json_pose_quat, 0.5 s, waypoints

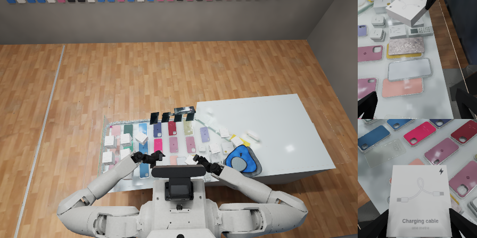R 361 -126 88, 42 58 -70, 80 -60 -2, 65. L 367 95 120, -2 -78 -63, -100 3 -1, 89. Camera 8 3 1411, 48 -2 -88, -3 -100 0
{"right": {"position": [0.361, -0.126, 0.088], "rotation": [0.180, -0.827, -0.410, -0.340], "gripper": 0.065}, "left": {"position": [0.367, 0.095, 0.120], "rotation": [0.308, 0.627, -0.647, 0.304], "gripper": 0.089}}

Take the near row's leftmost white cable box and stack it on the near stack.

{"right": {"position": [0.366, -0.061, 0.100], "rotation": [0.230, -0.747, -0.539, -0.315], "gripper": 0.060}, "left": {"position": [0.367, 0.095, 0.119], "rotation": [0.309, 0.627, -0.646, 0.306], "gripper": 0.090}}
